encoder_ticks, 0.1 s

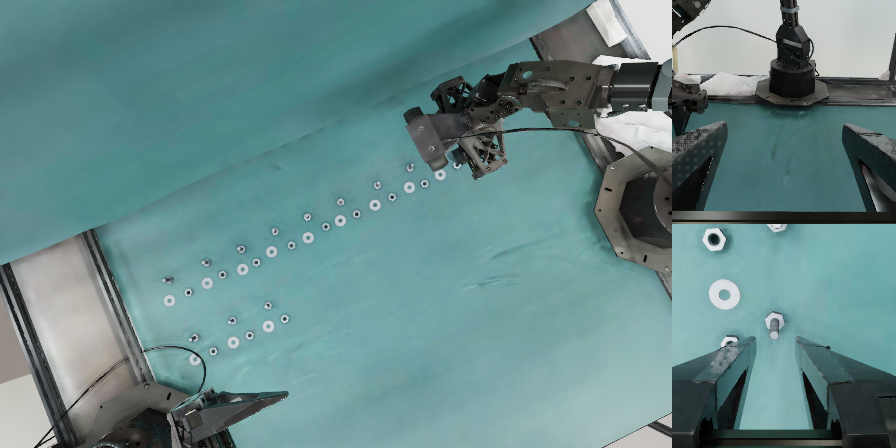R joints -46 11 28 9 45 -52, 245 -188 48, 0 17 -99, 100 1 0, 21. L joints 1 -57 69 -2 -15 1, 8 183 307, 3 -100 3, -100 -3 0, 62. Camera 136 75 760, 10 -5 -99, -42 -91 0
1529,2172,2370,2154,2556,1456,21,2057,1403,2838,2030,1882,2062,62

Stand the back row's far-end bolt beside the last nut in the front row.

1531,2184,2374,2157,2540,1454,21,2057,1403,2838,2030,1882,2062,62
